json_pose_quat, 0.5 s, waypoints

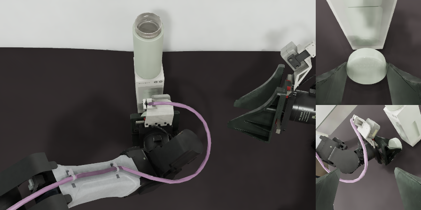R 269 -177 253, 30 94 -18, 74 -35 -57, 87. L 328 -13 57, 92 9 -38, 9 -100 -2, 59. Camera 5 -3 849, 42 -3 -91, -1 -100 3
{"right": {"position": [0.269, -0.177, 0.253], "rotation": [0.517, -0.728, -0.240, -0.379], "gripper": 0.087}, "left": {"position": [0.328, -0.013, 0.057], "rotation": [0.035, -0.829, -0.032, -0.556], "gripper": 0.059}}

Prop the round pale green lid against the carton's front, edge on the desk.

{"right": {"rotation": [0.519, -0.728, -0.240, -0.379]}, "left": {"position": [0.340, -0.011, 0.047], "rotation": [0.035, -0.828, -0.035, -0.558], "gripper": 0.018}}
